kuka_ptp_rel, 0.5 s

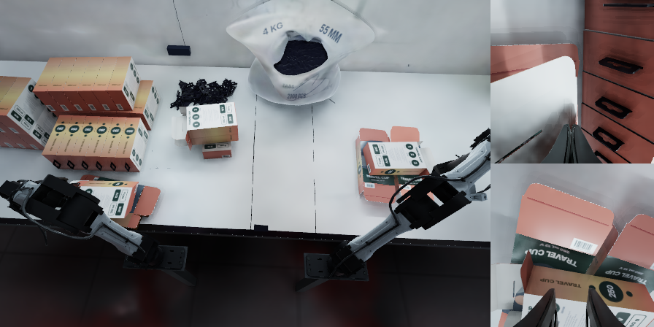R joints -53 120 121 -90 -8 109, 259 -617 177, 13 6 -99, -32 95 1, 22. L joints 72 105 69 -41 42 -22, 220 627 86, 69 -4 -73, 73 0 69, 3. Camera -171 -16 987, 49 3 -87, 5 -100 -1

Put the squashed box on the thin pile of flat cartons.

R: GRIP(22.4)
L: PTP_REL {A1 0.29, A2 2.43, A3 -1.14, A4 3.19, A5 0.26, A6 0.16}
L: GRIP(0.0)
